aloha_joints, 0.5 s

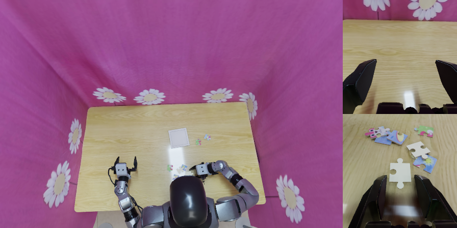R joints -25 -48 41 7 15 -14 56, 175 -58 9, -8 84 -54, 100 9 -1, 37. L joints 7 23 33 -26 -25 32 -27, 271 278 99, 94 -9 -31, -9 -100 2, 82. Camera 53 55 1151, 39 -3 -92, -9 -100 -1
[0.115, 0.409, 0.578, -0.461, -0.428, 0.567, -0.474, 1.00, -0.431, -0.832, 0.720, 0.121, 0.270, -0.250, 0.986, 0.45]

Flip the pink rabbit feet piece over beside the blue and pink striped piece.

[0.115, 0.409, 0.578, -0.461, -0.428, 0.567, -0.474, 1.00, -0.431, -0.835, 0.725, 0.113, 0.265, -0.233, 0.981, 0.20]
